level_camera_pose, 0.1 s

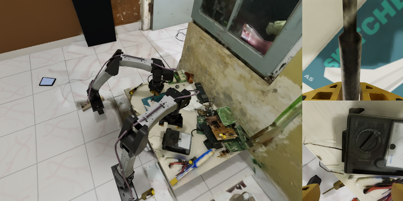R 103 773 414, -1 100 -1, 99 1 -16, 63. L 34 860 711, -2 100 0, 90 2 -45, 13. Camera 938, 0 80 60, 100 0 0
R526693354499600499599501484063 L508715428498600500590502455013

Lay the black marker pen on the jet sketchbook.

R526693354499600499599501484064 L513719423498600499590501457008
